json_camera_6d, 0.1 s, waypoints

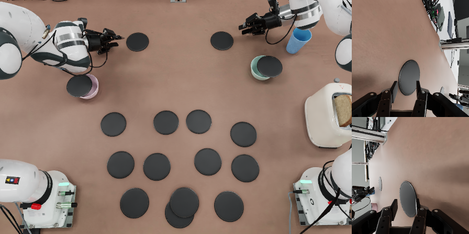R 323 -422 1204, -82 13 56, 57 30 77, 40. L -279 -363 1187, 65 -28 71, 49 -56 -67, 40. Camera 1032, -2 -36 -93
{"right": {"position": [0.323, -0.422, 1.204], "rotation": [0.068, -0.947, 0.314, 0.571, 0.295, 0.766], "gripper": 0.040}, "left": {"position": [-0.279, -0.363, 1.187], "rotation": [-0.578, -0.784, 0.226, 0.492, -0.555, -0.671], "gripper": 0.040}}

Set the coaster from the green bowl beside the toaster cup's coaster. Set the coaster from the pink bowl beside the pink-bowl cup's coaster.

{"right": {"position": [0.326, -0.404, 1.165], "rotation": [0.130, -0.873, 0.470, 0.585, 0.451, 0.675], "gripper": 0.040}, "left": {"position": [-0.308, -0.344, 1.128], "rotation": [-0.576, -0.776, 0.257, 0.479, -0.575, -0.663], "gripper": 0.040}}
